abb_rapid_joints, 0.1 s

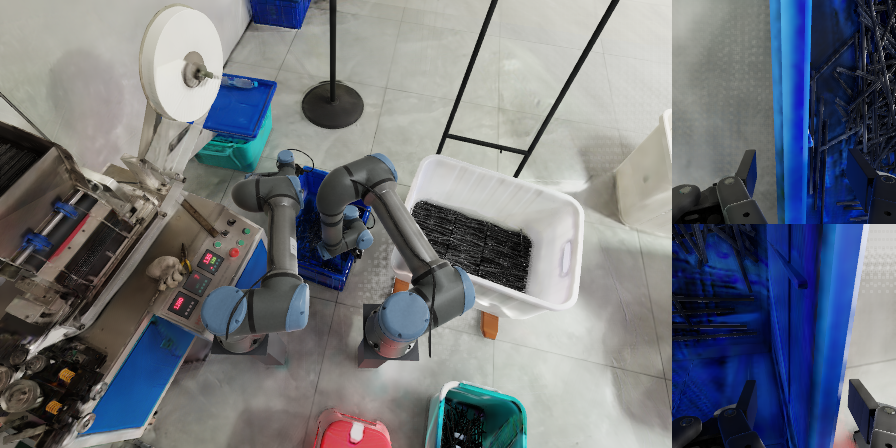R joints -62 -179 -94 -14 96 44, 425 -115 210, -30 -4 -95, -29 -95 13, 63. L joints -82 -193 -35 -49 91 25, 748 185 208, -13 -2 -99, -30 -95 6, 62. Camera -197 -46 1778, 46 0 -89, 3 -100 2
T_ROB_R: MoveAbsJ [-62.3,-178.9,-94.0,-13.8,96.1,44.4], vmax, fine, tool0;
T_ROB_R: g_MoveTo 63.4;
T_ROB_L: MoveAbsJ [-82.4,-193.2,-35.1,-49.4,90.5,24.7], vmax, fine, tool0;
T_ROB_L: g_MoveTo 62.4;

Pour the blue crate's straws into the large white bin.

T_ROB_R: MoveAbsJ [-62.3,-179.1,-93.9,-13.8,96.1,44.4], vmax, fine, tool0;
T_ROB_R: g_MoveTo 62.6;
T_ROB_L: MoveAbsJ [-82.4,-193.6,-34.5,-49.6,90.6,24.6], vmax, fine, tool0;
T_ROB_L: g_MoveTo 62.6;
